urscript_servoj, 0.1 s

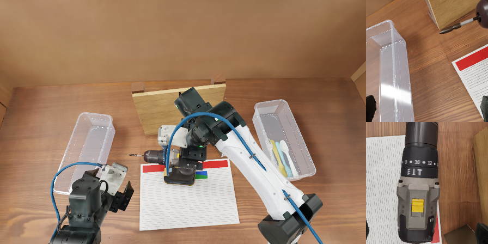R joints 36 111 121 -85 -12 -49, 313 13 259, 8 33 -94, 100 -8 6, 94. L joints -7 41 42 -41 -2 23, 247 229 218, 75 -5 -65, -33 -89 -31, 94. Camera 45 21 933, 47 -1 -88, -3 -100 -1
servoj([0.6307, 1.9294, 2.1080, -1.4765, -0.2181, -0.8573]) # right
rq_move(3) # right
servoj([-0.1226, 0.7187, 0.7270, -0.7219, -0.0294, 0.4096]) # left
rq_move(3) # left

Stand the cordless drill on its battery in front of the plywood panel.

servoj([0.6412, 1.9627, 2.1276, -1.4756, -0.2558, -0.7670]) # right
rq_move(0) # right
servoj([0.1145, 0.4411, 0.5007, -0.5495, 0.0343, 0.2324]) # left
rq_move(0) # left
